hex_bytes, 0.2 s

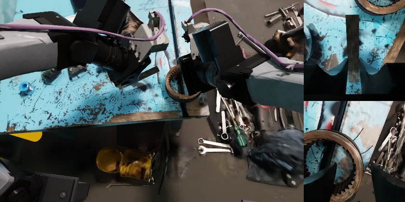R 93 544 274, -21 80 56, 93 -1 36, 57. L -77 491 261, 49 85 20, 38 0 -92, 18. Camera 562, -6 93 36, 100 6 0

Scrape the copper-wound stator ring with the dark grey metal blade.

8167FA7EE7ED80C82656A6CD7CC75D7FB7DF7FAF43
